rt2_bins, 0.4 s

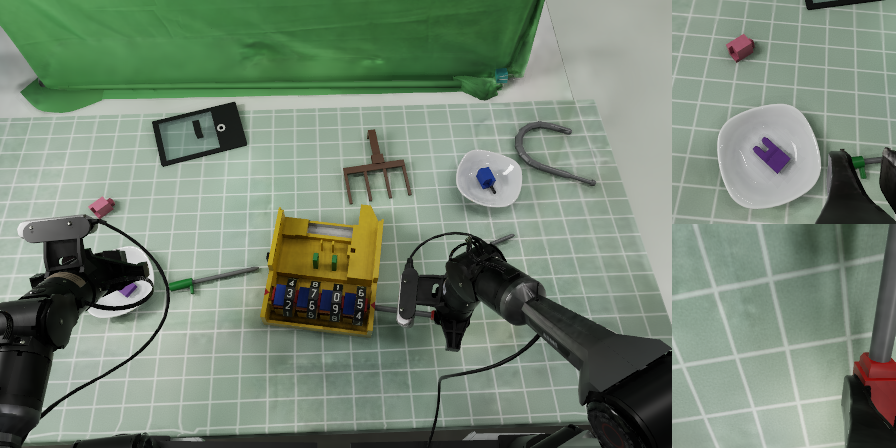R 222 -188 45, 0 -2 -100, 99 -13 0, 18. L 264 325 197, 64 8 -76, 12 -99 0, 23. Camera -1 -1 860, 44 0 -90, 0 -100 0

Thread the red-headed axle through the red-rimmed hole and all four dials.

0 130 138 127 128 128 128 255 128 128 128 128 128 128 197
